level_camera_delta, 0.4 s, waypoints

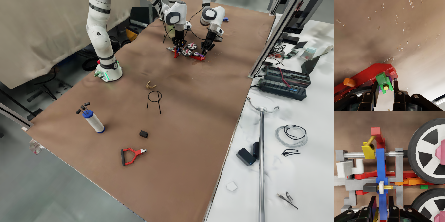R 92 787 1207, 0 100 -1, 86 0 -50, 26. L 304 790 1141, -36 71 -61, 57 -35 -74, 27. Camera 852, -1 82 57, 100 2 0

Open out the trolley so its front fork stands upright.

R500502500500500500501 L499501499477546462499
